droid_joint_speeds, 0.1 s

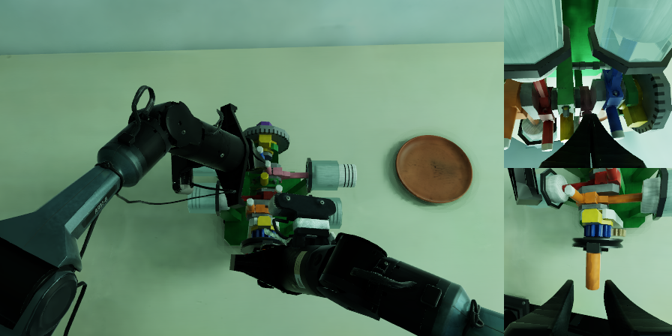R joints 60 84 -60 -5 47 66, 189 -15 189, 27 32 -91, -3 -94 -34, 31. L joints -27 111 -82 -36 48 -99, 366 6 156, 14 -56 -81, 99 7 13, 0. Camera 18 12 855, 44 0 -90, -2 -100 -1

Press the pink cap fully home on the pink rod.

[0.00, 0.00, 0.00, 0.00, 0.00, 0.00, 0.68, -0.06, 0.01, -0.02, -0.03, -0.03, -0.03, 1.00]
